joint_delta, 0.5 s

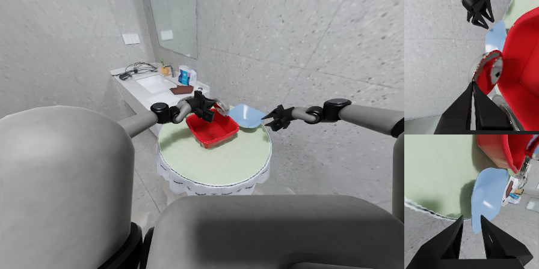R joints -43 71 -47 -91 -27 -36 -24, 551 -275 81, 48 48 -73, 52 51 68, 35. L joints -35 50 -42 -110 -37 -20 -4, 558 0 192, 50 -86 -14, -6 12 -99, 3. Torso joints 706. Base. Camera 65 60 482, 70 -1 -71, -1 -100 0

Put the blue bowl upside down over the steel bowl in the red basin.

R518445512532471508497484 L563451498571408471551497 B500500500
